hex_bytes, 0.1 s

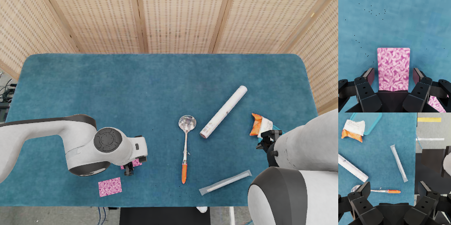R 245 551 72, 1 100 1, -2 1 -100, 85. L -160 857 133, 0 100 0, 23 0 -97, 69. Camera 873, 0 93 37, 100 0 0

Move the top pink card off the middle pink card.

8008008008008008000027F68107F380080080030D
